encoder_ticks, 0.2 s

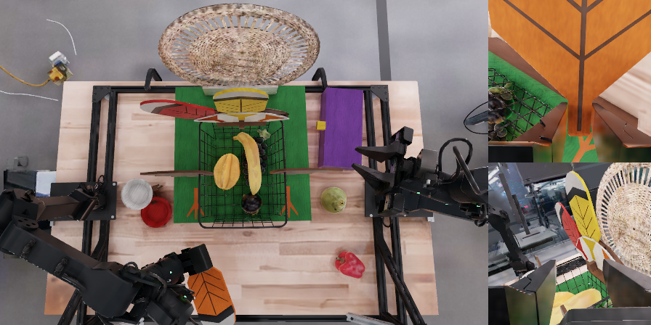R joints -17 24 42 -18 3 14, 79 -235 374, 35 94 -1, 91 -34 -24, 31. L joints -31 95 88 -65 -19 40, -139 117 205, 13 -41 -90, -34 84 -43, 15. Camera -2 -3 920, 13 -1 -99, 0 -100 1
1855,2322,2526,1842,2087,2204,31,1698,3125,3045,1311,1833,2504,15

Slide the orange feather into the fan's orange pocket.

1855,2322,2526,1842,2087,2204,32,1700,3095,3073,1297,1764,2436,0
